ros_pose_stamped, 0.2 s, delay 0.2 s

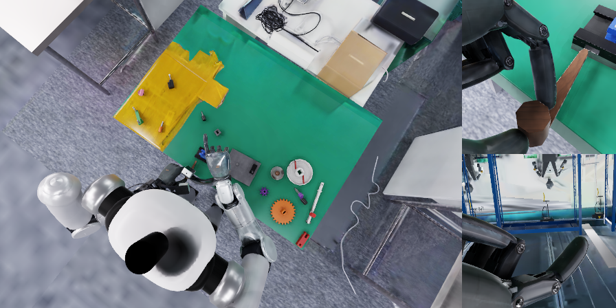R 360 81 301, 71 59 -39, 28 27 92, 98, tips 104 104 75, 61 169 147, 33 96 74, 11 104 76, -12 113 68. L 190 117 44, 28 -54 -79, -96 -16 -23, 19, tips 44 -128 83, 5 -128 145, -10 -96 73, -31 -98 75, -50 -97 68. Camera 291 -68 1117, 11 7 -99, 59 -80 1
right_pose: {position: {x: 0.3602, y: 0.0812, z: 0.3005}, orientation: {x: 0.342, y: 0.760, z: 0.497, w: 0.241}}
right_gripper: {position: 0.0985}
right_thumb: {thumb_x: 0.1037, thumb_y: 0.1045, thumb_z: 0.0752}
right_index: {index_x: 0.0608, index_y: 0.1686, index_z: 0.1467}
right_middle: {middle_x: 0.0328, middle_y: 0.0956, middle_z: 0.0738}
right_ring: {ring_x: 0.0108, ring_y: 0.1042, ring_z: 0.0761}
right_little: {little_x: -0.0115, little_y: 0.1134, little_z: 0.0675}
left_pose: {position: {x: 0.1895, y: 0.1173, z: 0.0443}, orientation: {x: 0.699, y: -0.637, z: 0.305, w: 0.111}}
left_gripper: {position: 0.0185}
left_thumb: {thumb_x: 0.0443, thumb_y: -0.1277, thumb_z: 0.0825}
left_index: {index_x: 0.0047, index_y: -0.1281, index_z: 0.1451}
left_middle: {middle_x: -0.0102, middle_y: -0.0960, middle_z: 0.0733}
left_ring: {ring_x: -0.0309, ring_y: -0.0975, ring_z: 0.0748}
left_little: {little_x: -0.0500, little_y: -0.0971, little_z: 0.0683}

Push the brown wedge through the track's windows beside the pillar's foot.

right_pose: {position: {x: 0.3602, y: 0.0812, z: 0.3006}, orientation: {x: 0.342, y: 0.760, z: 0.498, w: 0.241}}
right_gripper: {position: 0.0965}
right_thumb: {thumb_x: 0.1038, thumb_y: 0.1043, thumb_z: 0.0752}
right_index: {index_x: 0.0608, index_y: 0.1688, index_z: 0.1467}
left_pose: {position: {x: 0.1950, y: 0.1179, z: 0.0387}, orientation: {x: 0.700, y: -0.635, z: 0.308, w: 0.108}}
left_gripper: {position: 0.0091}
left_thumb: {thumb_x: 0.0444, thumb_y: -0.1276, thumb_z: 0.0828}
left_index: {index_x: 0.0046, index_y: -0.1283, index_z: 0.1452}
